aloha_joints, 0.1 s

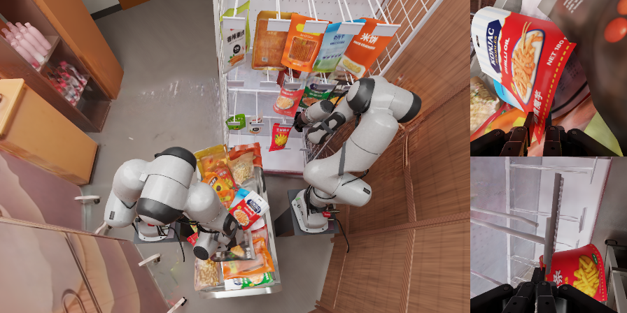R joints -33 29 15 -144 -58 190 126, 495 -406 117, 31 17 -93, -95 0 -32, 2. L joints -99 30 -11 -147 97 139 -83, -44 29 52, 51 -32 -80, -68 43 -60, 17. Camera -244 9 1275, 42 -3 -91, -5 -100 1
[-1.728, 0.520, -0.191, -2.566, 1.696, 2.418, -1.446, 0.19, -0.568, 0.501, 0.260, -2.506, -1.015, 3.321, 2.203, 0.02]

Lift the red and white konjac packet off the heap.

[-1.730, 0.520, -0.191, -2.566, 1.696, 2.416, -1.446, 0.00, -0.562, 0.517, 0.257, -2.485, -1.010, 3.325, 2.201, 0.02]
